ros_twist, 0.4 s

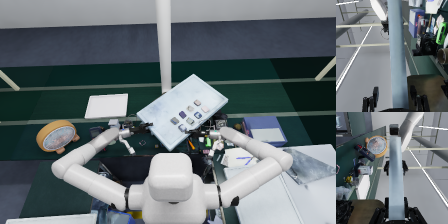R 373 -100 301, 7 100 -1, 0 1 100, 25. L 419 122 310, 23 -97 0, 1 1 -100, 61. Camera -119 5 1295, 55 1 -83, -2 -100 -2

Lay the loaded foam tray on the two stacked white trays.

right_twist: {linear: {x: 0.001, y: 0.000, z: -0.001}, angular: {x: 0.00, y: 0.00, z: 0.00}}
right_gripper: {position: 0.000}
left_twist: {linear: {x: -0.004, y: 0.008, z: 0.001}, angular: {x: 0.00, y: 0.00, z: -0.01}}
left_gripper: {position: 0.062}
